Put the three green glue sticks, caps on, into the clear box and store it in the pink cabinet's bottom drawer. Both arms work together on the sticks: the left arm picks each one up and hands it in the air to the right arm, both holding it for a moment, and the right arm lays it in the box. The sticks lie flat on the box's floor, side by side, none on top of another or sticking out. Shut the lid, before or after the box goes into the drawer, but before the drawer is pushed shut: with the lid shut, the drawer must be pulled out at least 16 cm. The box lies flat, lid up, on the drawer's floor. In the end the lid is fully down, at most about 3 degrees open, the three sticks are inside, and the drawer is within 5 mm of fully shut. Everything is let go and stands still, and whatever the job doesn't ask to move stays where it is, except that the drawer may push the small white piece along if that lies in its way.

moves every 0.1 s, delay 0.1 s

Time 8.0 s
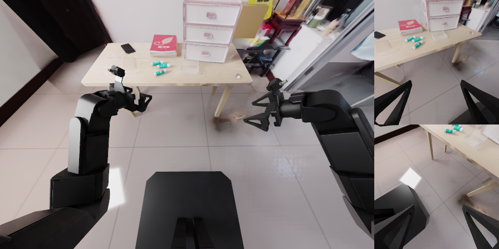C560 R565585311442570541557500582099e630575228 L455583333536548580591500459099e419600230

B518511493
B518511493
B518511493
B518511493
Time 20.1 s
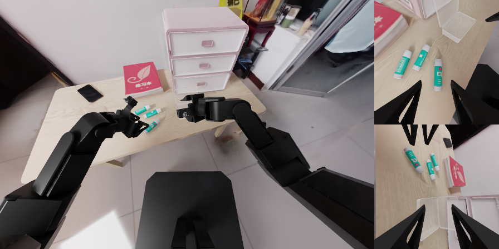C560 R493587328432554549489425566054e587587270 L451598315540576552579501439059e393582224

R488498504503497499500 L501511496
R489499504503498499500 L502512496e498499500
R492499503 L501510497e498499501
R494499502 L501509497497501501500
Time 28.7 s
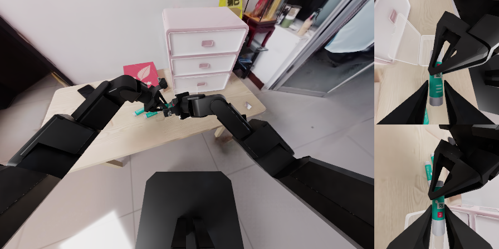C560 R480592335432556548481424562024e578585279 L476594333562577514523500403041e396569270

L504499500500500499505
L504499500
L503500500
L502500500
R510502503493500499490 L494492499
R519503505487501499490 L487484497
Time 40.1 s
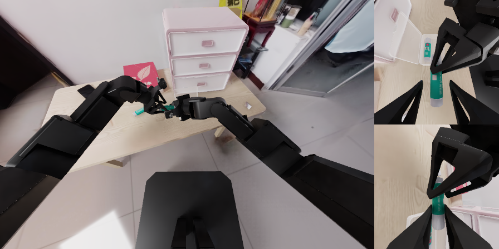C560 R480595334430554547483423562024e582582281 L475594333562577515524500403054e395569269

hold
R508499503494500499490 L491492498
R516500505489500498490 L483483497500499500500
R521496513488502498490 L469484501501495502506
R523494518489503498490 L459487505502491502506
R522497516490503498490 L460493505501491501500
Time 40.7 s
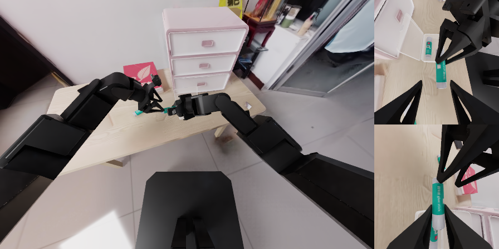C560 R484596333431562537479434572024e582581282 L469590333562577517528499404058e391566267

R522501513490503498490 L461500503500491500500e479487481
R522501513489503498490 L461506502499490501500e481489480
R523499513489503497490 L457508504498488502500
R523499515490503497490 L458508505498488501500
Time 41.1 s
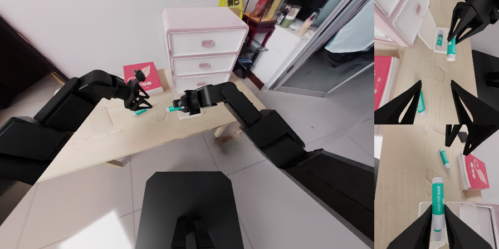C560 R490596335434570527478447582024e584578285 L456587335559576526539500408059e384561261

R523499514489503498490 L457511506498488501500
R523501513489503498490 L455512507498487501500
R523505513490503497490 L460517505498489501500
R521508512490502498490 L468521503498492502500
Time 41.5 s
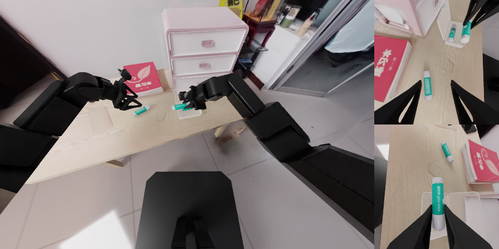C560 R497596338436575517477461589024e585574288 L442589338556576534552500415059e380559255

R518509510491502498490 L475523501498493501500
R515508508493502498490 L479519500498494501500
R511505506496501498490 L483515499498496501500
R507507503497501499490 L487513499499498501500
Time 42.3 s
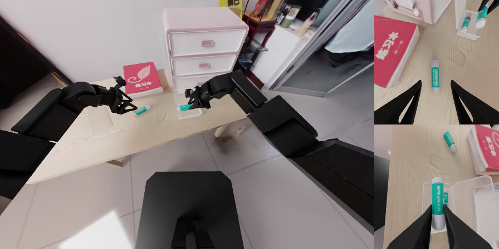C560 R502602340438578508478473594024e588570290 L434598340552576538559501419059e379560251

R505508503 L494513498
R504507502 L495513498
R503505501 L496511497
R502503500 L498509497
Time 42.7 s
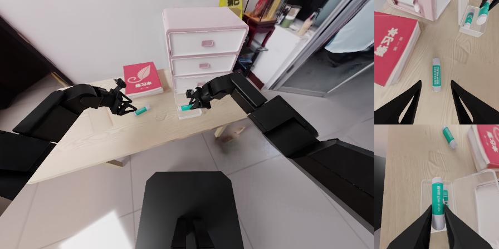C560 R503603341438578508479473594024e588570290 L433600340551577539559501419059e379560251

R503503500 L498507497
R502502500 L498507498
R502502500e502496502 L498507498
R502502500 L498507497
R504502501 L498505498
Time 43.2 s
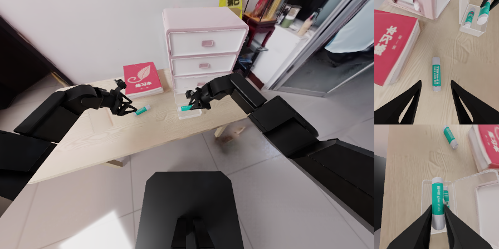C560 R503604341438578508478473594024e588570290 L432601340551577538559501419059e379560251

R502498503 L499503499
R500497502
R500498501
hold
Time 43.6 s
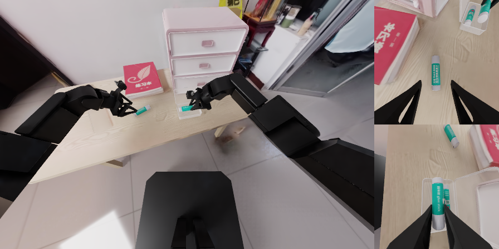C560 R504605341439579508478474594024e589569290 L432602339551577538560500420059e379561250

hold
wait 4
R500507499 L502508502500499500500
R501513498500500499490 L505515504
R502519498 L507520504499498499500
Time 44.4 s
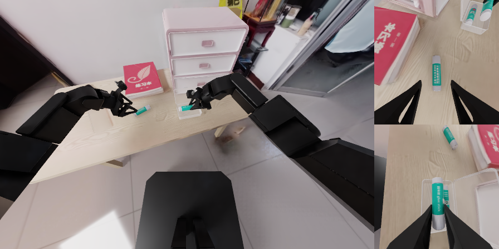C560 R504604341438578508478473594024e589569290 L432603340551577539560501420059e380561251

R501520496499500498490 L506522503
R500520498498500498490 L503520501
R498516501 L501518501
R498511505 L501517499
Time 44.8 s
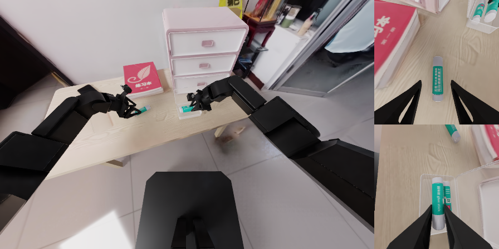C560 R505609342440579509478473594024e589569290 L434609342550576541562501421059e383565252

R495507506 L502517499
R494503505e494495508 L503512498
R496502502 L502507498
R498504498 L501503498
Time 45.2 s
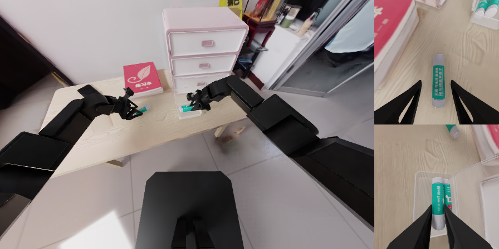C560 R505611344440579509479474594024e588568292 L434613342550576540562501422059e384567252

R498503498 L501503498
R498503498499499499514 L501503498499501500460
R498503498499499499507 L500502498499500500460
R499503499 L499501500499500500469
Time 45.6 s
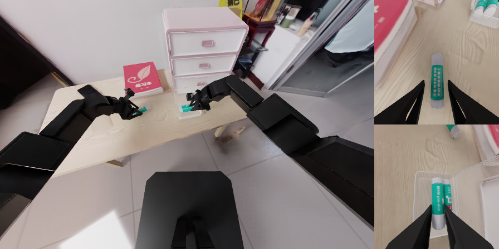C560 R505611345440580508478474594029e588568292 L435614342550577539562500421036e384567252

R498503498 L500500500500500500489
R498503498 L499500500500500500492
R499502498 L499500500500500500492
R499502499 L499500500500500500492
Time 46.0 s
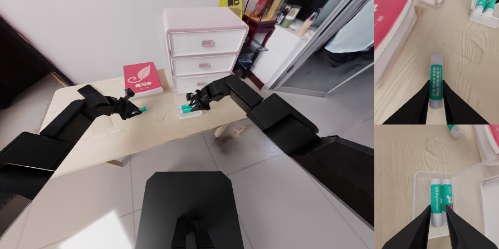C560 R504611345440580508478474594031e588568292 L435614342550577539562500421024e384567252

hold
R500502499
R500492497 L500491500
R501481494 L500482500
R496471492506500502525 L499466501
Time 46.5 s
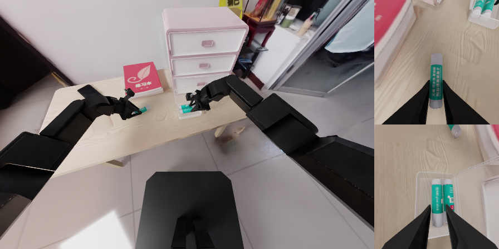C560 R504610343442581507478476595031e588568292 L435614341551577538562497421024e384566252

R492464489513499505525 L500451503503501501490
R489468486516499506515 L508447504505504501490
R489477486517500506500 L517450502505507500490
R490483488513499505500 L517464500504506500490
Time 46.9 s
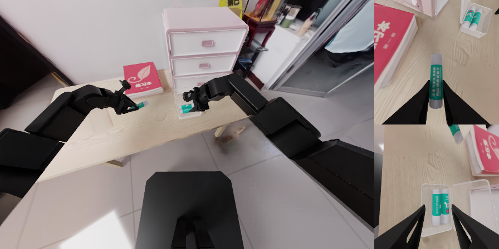C560 R500601339439577518478462590055e590570289 L436601340551578535560496420024e381562253

R492482489512499505500 L523477498504508501490
R493481494514501504500 L532489493503511500490
R493482490513500505500 L538491492503512499490
R492483489514500505500 L543492492503512498490
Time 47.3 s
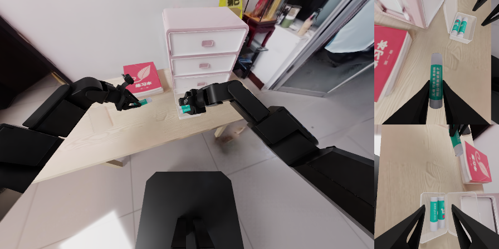C560 R495596336435570529480447582055e590575285 L444595339554578531552498415024e382562256

R492482490515500504500 L544493492502513499490
R491483487513499504500 L542493492502513499490
R492484489511499504500 L540492494503512498490
R493488489510499503500 L534492494503510499490
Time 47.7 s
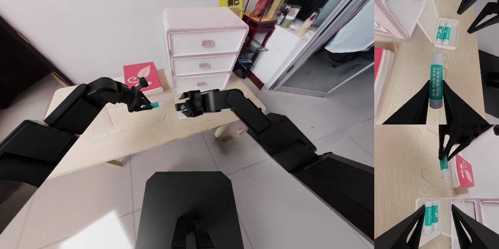C560 R491591333432561542483432571055e590578281 L458596335558578522539498408024e387565262

R494490490508499502500 L529493495502508499490
R495492491506499502500 L525492496503507499490
R497492494506500502500 L521493497503506499490
R499495495504500502500 L518492499502505499490
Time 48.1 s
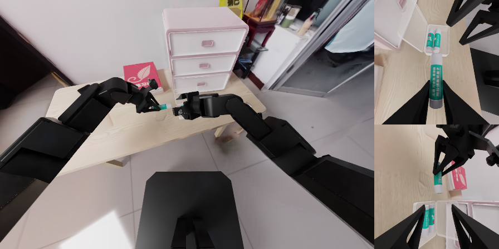C560 R489588331431555547485425565055e590579279 L467596333561578517530497405024e391567266

R500497495 L515492501502504499490
R502497498 L513492502503503499490
R502497499 L512494501
R502497499 L512495501
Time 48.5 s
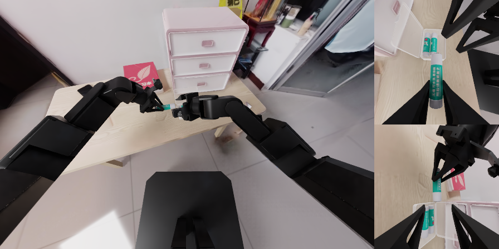C560 R488588330430553548485424563055e590580278 L471595333561578515527498404024e393567268

R502498499 L513494501502503499490
R502499500 L512493501502503499490
R502499501 L508493502
R502500502 L504494502
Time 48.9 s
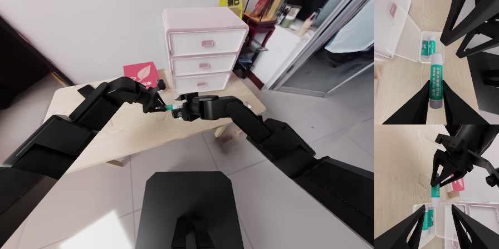C560 R488587329430553548485423563055e590580278 L474595332562577514525498403024e394568269

L503495501
L503495502
L503495501
L503495501
L503496501
L502497500
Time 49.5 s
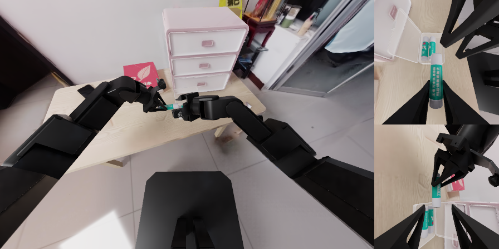C560 R488587329430553548485423563055e590580278 L475595333562577514524498403024e395568269

L501498500
hold
hold
hold
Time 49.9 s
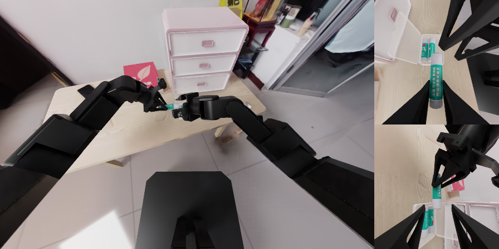C560 R488587329430553548485423563055e590580278 L475594333562577515524499403024e395568270

R494506503500500499500
R487511507
R481514508499499499500
R477516506
R481512509
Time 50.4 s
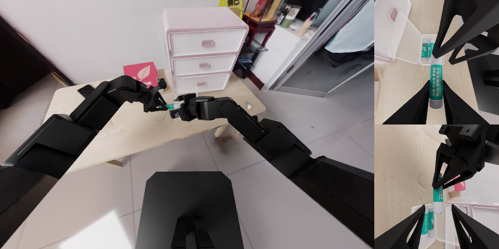C560 R485591332431553548485423562055e587581279 L475594333562577515524499403024e395568270

R484510509
R490506506
R492502502
R496500501500499499461
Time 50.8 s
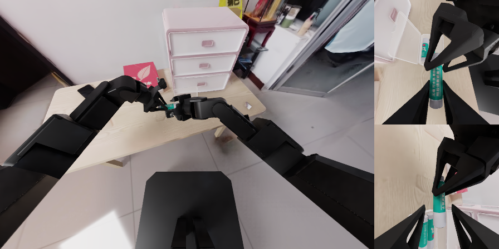C560 R481594334431554548484424563055e583581281 L475594333562577515524499403024e395568270

R496500501500499499461
R495499500500499500474
R495500499500499500492
R496500499500499500492
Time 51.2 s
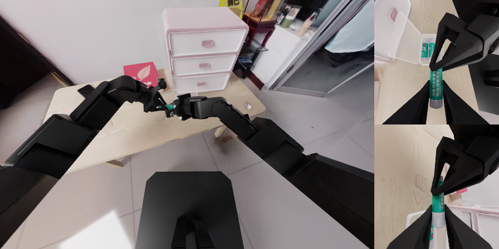C560 R481594335431554548484423562024e583581281 L475594333562577515524499403024e395568270

R496500499500499500492
R497500499
R497500499
R498500499
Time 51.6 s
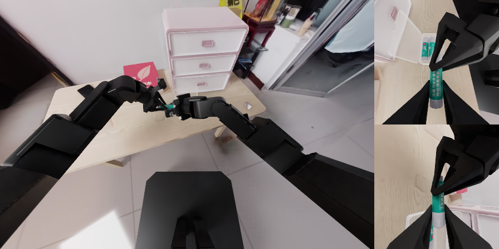C560 R481594335431554548484424562024e583581282 L475594333562577515524499403024e395568270

R498500499
L501500500500500500532
L501500500500500500532
L501500500500500500524
R505500503 L501500500500500500505
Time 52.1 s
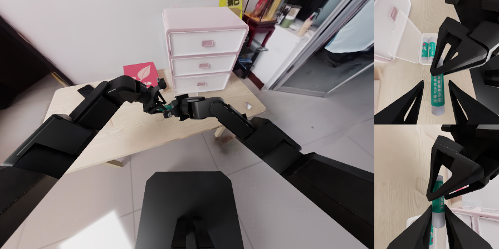C560 R479594334430554547483424562024e582581282 L475594333562577515524499403052e395568270

R506501503 L500500501
R504500503
R503500502
R510501503494502497490 L494494499
R516501503487502494490 L489488498
R519496509485503494490 L478482496
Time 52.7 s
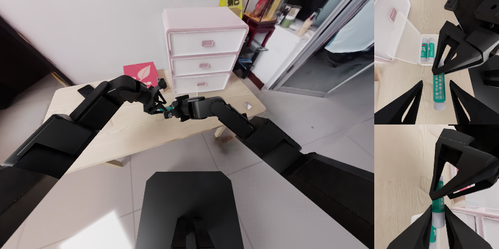C560 R481596332432560543480429567024e582580283 L476593332563577513523498403054e394568269

R520495514485505493490 L466479498
R520498511483504493490 L464484500502498502500
R516499508482503494490 L472490500
R517499510483504493490 L485496499
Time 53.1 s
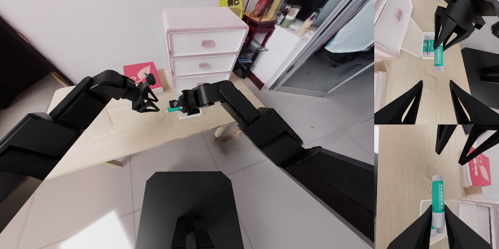C560 R489596334441574531476447581024e582577286 L467588330562577514523498403054e388563267

R518500510483504492490 L492498500e493492498
R518501509483503492490 L495499500e495493500
R520503508483503491490 L494500500
R522509506483503490490 L495500501
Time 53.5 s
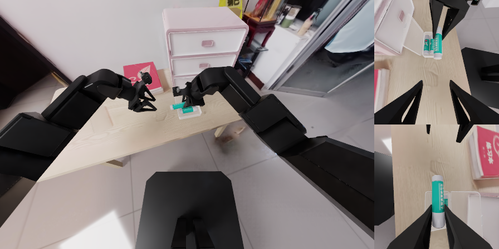C560 R496593336450586511475474593024e582569294 L464587330563576515524499403054e386561265

R521511507485503491490e511465520 L496499501
R515510505488503493490e510466518 L496500501
R513510504494501494490 L498500500
R507511501496501497490
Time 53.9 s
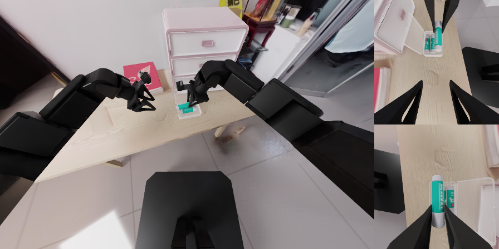C560 R502595339459591497477493597024e585557301 L463586330562577515524500403054e385560265

R503513498496500498490e502491505
R502513497495500499490e502489506
R506510500497500497490
R506507502497502498490
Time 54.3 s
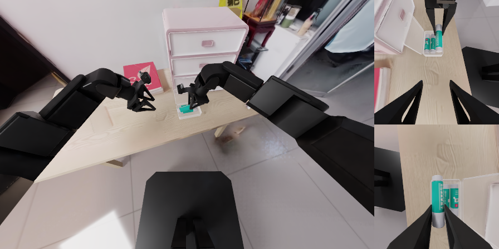C560 R503599338461592493476498597024e585554303 L463586330562577515524500403054e385560265

R503507500497501499490
R502505499
R501503499e501495502
R499502498e501495502
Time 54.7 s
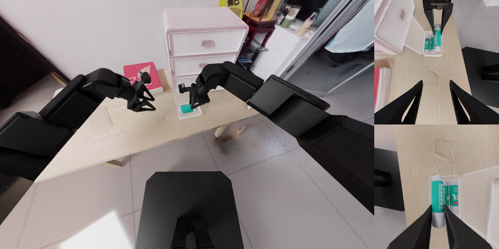C560 R505600339462592492478500597024e585553303 L463586330562577515524500403054e385560265

hold
hold
hold
hold
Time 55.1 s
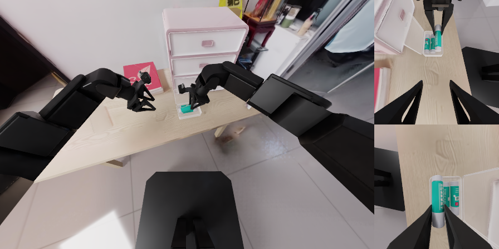C560 R504601338462592491477500597024e586552303 L463586330562577515524500403054e385560265

R504507499
R508513498
R510518498
R508520496
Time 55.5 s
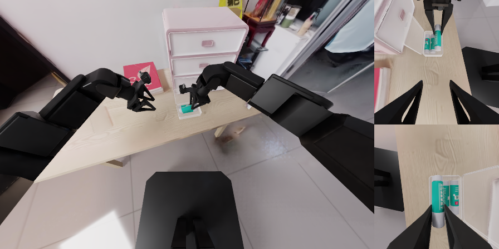C560 R506602339462592491477499597024e586552303 L463586330562577515524500403054e385560265

R502517496
R498513498
R497507500
R498505499
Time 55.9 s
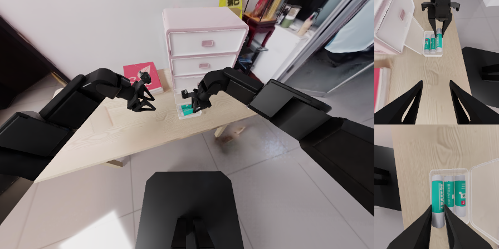C560 R508607338463592491477500597024e587554302 L463586330562577515524500403054e385560265

R496503498
R496502498
R496502499501500500514
R496502499501500500511
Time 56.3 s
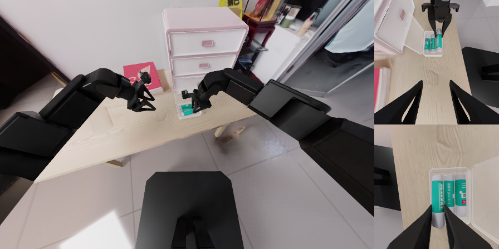C560 R508608338463593491478501597025e587555302 L463586330562577515524500403054e385560265

R496501498500500501509
R497500499
hold
hold
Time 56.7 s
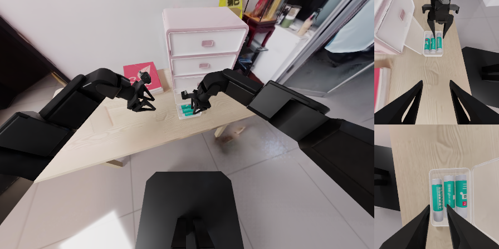C560 R507608338463592491478500598034e587555301 L463586330562577515524500403054e385560265

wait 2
R499490499
R499480499
R504473503502503503540
R510472509505508504540
R519480512505513506528
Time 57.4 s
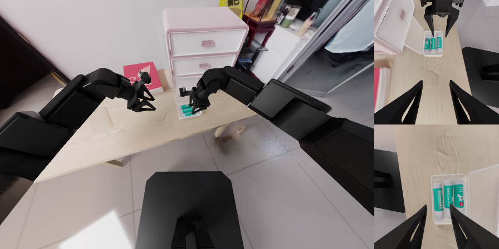C560 R506602337461592493481499598057e588555301 L463586330562577515524500403054e385560265

R521488510505515507508
R520497508505516507500
R519498505505515507500
R519494508506516507500
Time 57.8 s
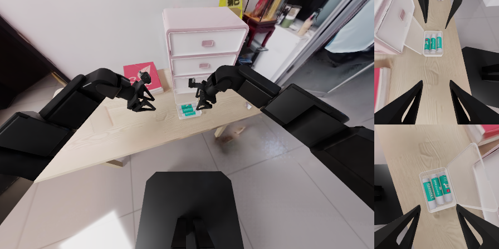C560 R512598343452587509504491600074e598557294 L463586330562577515524500403054e385560265

R519492509506516508500
R520494507505515508500
R520496507505515507500
R520495508506515507500 L510501507501500503540
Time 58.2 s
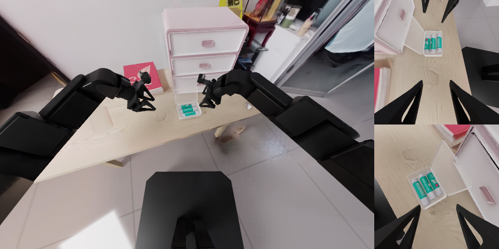C560 R519595347447580528529486595074e604562285 L463586330562577515524500403054e386560266

R519494508506515507500 L519502514502499506540
R518495507504514506500 L532500520504500507533
R516496506504512505500 L540500520504502506513
R514496506504510504500 L537501519503501506505e525498533
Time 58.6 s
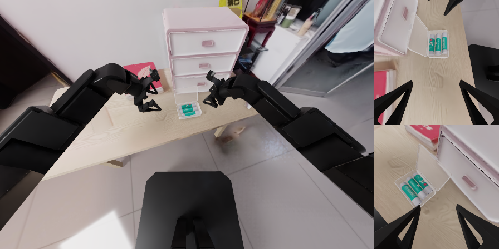C560 R525593351447572545549484585074e608567278 L470586336554582519525506403097e391561272

R514497504503510504500 L533502521503499507500e524494533
R515497506504511504500 L530505522503500509500
R514497505504510504500 L533504521502500507500
R514497505504510504500 L537504521502500507500
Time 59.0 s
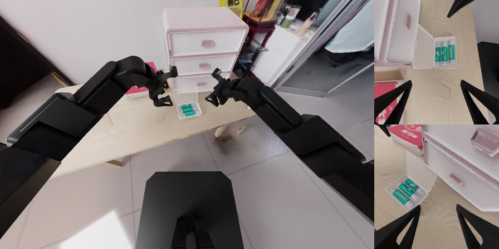C560 R529592354450566556563484576074e609570273 L481586344545586524524514404099e400559284

R515496506504511505500 L534504522503499508500e531489531
R513497505503510505500 L531504522503499507500e529484530
R513497506504512505500 L526504520503500508500
R514495507504512505500 L523505517501499506500
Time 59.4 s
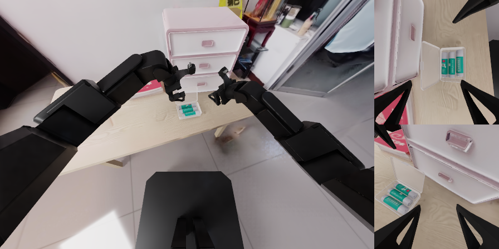C560 R535591357455559567576485564074e609574268 L493586352535589529523522405099e411556295

R508496503503508505500 L520506511500500504500
R507496505504509505500 L510504507e509489511
R509496506504511505500 L502504504e501488507
R507498504503509505500 L498503503
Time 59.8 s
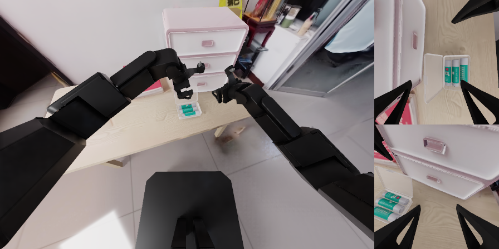C560 R540589359463552577586487550074e608577264 L500587355532590530522524405099e418553300

R503498502502504503500 L496504503
R504498502501504502500 L497504502
R506497504502506502500 L498504502e498492503
R505497504502506503500 L499504501e497490504
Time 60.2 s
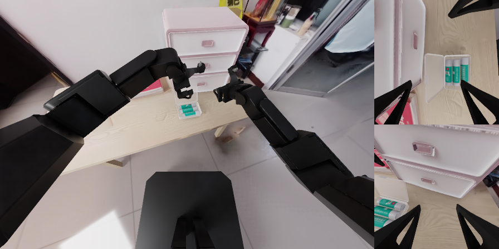C560 R542588361468549581590490542074e606580262 L500587355532590530522524405099e417551301

R504498503502505503500 L496502502
R506497503503506503500 L498500502
R504498502502504502500
hold
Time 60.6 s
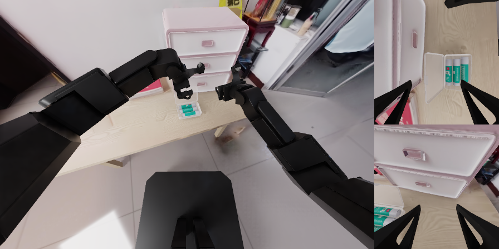C560 R545587362473545585594492534074e604582261 L499587355531590530522524405099e417549302

Le499494502
Le498494502
hold
hold
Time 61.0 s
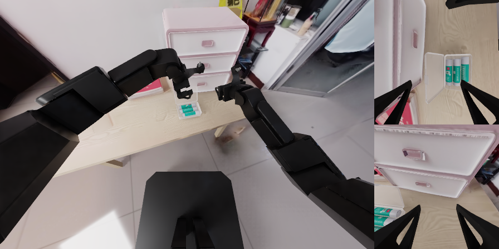C560 R544588362473545585594493534074e603582261 L499587356531590530522524406099e416548302

L502501499
L502501499
L502500499
hold
hold
